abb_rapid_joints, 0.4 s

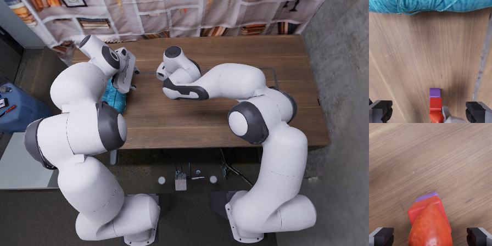R joints 1 45 30 -94 -29 132 -64, 607 65 101, 0 0 -100, 45 89 0, 76. L joints 7 25 1 -107 -32 119 -10, 606 264 188, -7 -47 -88, 99 -13 -1, 77. Camera 68 27 1041, 33 0 -94, -3 -100 -1
T_ROB_R: MoveAbsJ [1.5,45.4,30.2,-94.0,-28.8,131.8,-64.5], vmax, fine, tool0;
T_ROB_R: g_MoveTo 75.8;
T_ROB_L: MoveAbsJ [7.5,24.9,0.7,-107.1,-32.2,118.9,-10.0], vmax, fine, tool0;
T_ROB_L: g_MoveTo 76.8;

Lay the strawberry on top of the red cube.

T_ROB_R: MoveAbsJ [-0.2,40.6,32.6,-94.5,-26.4,127.7,-65.8], vmax, fine, tool0;
T_ROB_R: g_MoveTo 78.0;
T_ROB_L: g_MoveTo 78.0;
